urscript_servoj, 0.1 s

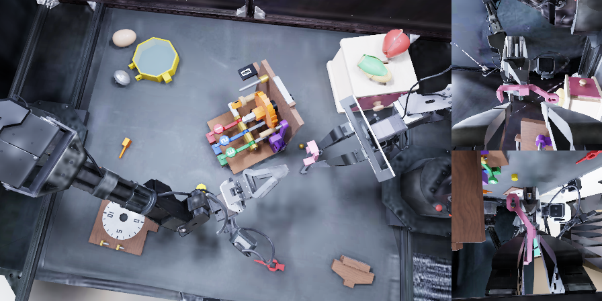R joints -33 -31 58 73 53 78, -3 -157 199, -41 76 -50, -88 -47 1, 11. L joints -19 37 15 -47 -80 118, -29 -105 178, 46 -85 25, 12 -22 -97, 32. Camera -128 -18 718, 23 4 -97, 13 -99 -1
servoj([-0.5719, -0.5471, 1.0064, 1.2657, 0.9251, 1.3528]) # right
rq_move(213) # right
servoj([-0.3341, 0.6523, 0.2620, -0.8216, -1.3919, 2.0592]) # left
rq_move(133) # left

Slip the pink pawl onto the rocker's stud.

servoj([-0.5719, -0.5471, 1.0064, 1.2663, 0.9259, 1.3522]) # right
rq_move(255) # right
servoj([-0.3198, 0.6583, 0.2404, -0.8071, -1.3770, 2.0696]) # left
rq_move(135) # left
